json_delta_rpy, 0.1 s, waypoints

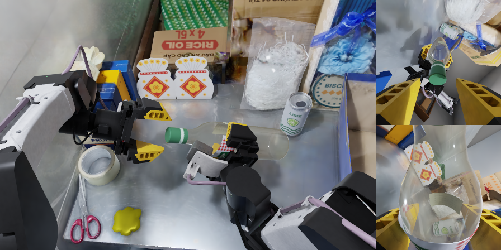R 365 -3 142, 98 20 -8, 16 -42 89, 74. L 329 125 209, 11 -90 -41, 57 -29 77, 64. Camera 0 11 696, 58 10 -81, 7 -99 -8

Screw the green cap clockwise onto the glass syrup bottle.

{"right": {"position": {"x": 20.6, "y": -8.6, "z": 20.0}, "rotation": {"roll": 7.8, "pitch": 2.2, "yaw": 0.4}, "grip": 0.36}, "left": {"position": {"x": -4.1, "y": 31.8, "z": 14.0}, "rotation": {"roll": -1.1, "pitch": -1.2, "yaw": -0.7}}}
